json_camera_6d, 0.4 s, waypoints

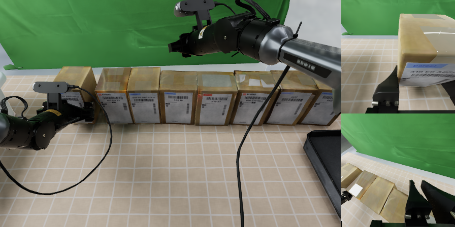R 39 -182 574, -36 -17 92, 92 -25 31, 23. L -275 -23 631, 3 -31 95, 100 1 -3, 82. Camera 519, -2 -67 -75
{"right": {"position": [0.039, -0.182, 0.574], "rotation": [-0.177, -0.953, -0.246, 0.918, -0.250, 0.309], "gripper": 0.023}, "left": {"position": [-0.275, -0.023, 0.631], "rotation": [0.001, -0.952, -0.306, 0.999, 0.011, -0.032], "gripper": 0.082}}

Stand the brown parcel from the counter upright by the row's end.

{"right": {"position": [0.039, -0.181, 0.574], "rotation": [-0.179, -0.953, -0.245, 0.916, -0.253, 0.312], "gripper": 0.022}, "left": {"position": [-0.276, -0.029, 0.627], "rotation": [0.001, -0.948, -0.319, 0.999, 0.012, -0.032], "gripper": 0.062}}
